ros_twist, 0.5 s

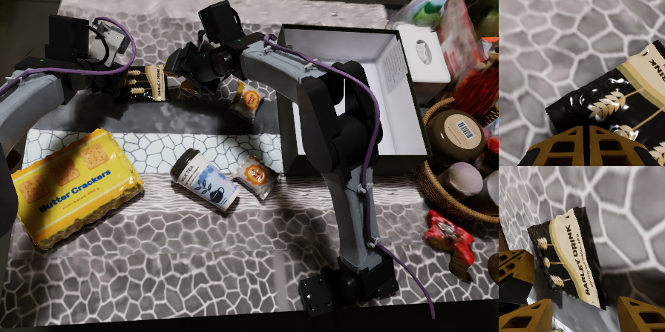R 525 -65 50, 34 62 -71, -32 -63 -71, 40. L 572 59 33, 52 -43 -74, -63 -78 1, 0. Camera 37 -17 730, 33 -21 -92, -25 -96 13

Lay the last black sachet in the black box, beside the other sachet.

right_twist: {linear: {x: -0.006, y: -0.004, z: -0.053}, angular: {x: 0.00, y: 0.02, z: -0.01}}
right_gripper: {position: 0.039}
left_twist: {linear: {x: -0.001, y: -0.012, z: 0.027}, angular: {x: -0.01, y: -0.04, z: -0.01}}
left_gripper: {position: 0.000}
